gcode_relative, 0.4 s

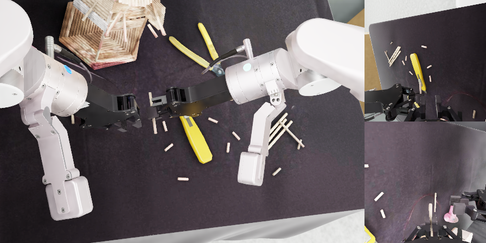R 412 -20 92, -1 68 -74, -5 73 68, 3. L 389 32 111, 0 -69 -72, 0 72 -69, 17. Camera 159 184 709, 34 -35 -87, -13 -94 32

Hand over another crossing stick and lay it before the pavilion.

T1 G91 G1 X2.6 Y7.3 Z2.2 A1.2 B0.9 C-1.7 S0.3
T2 G91 G1 X0.2 Y-7.2 Z-0.1 A-0.6 B0.3 C0.0 S18.2
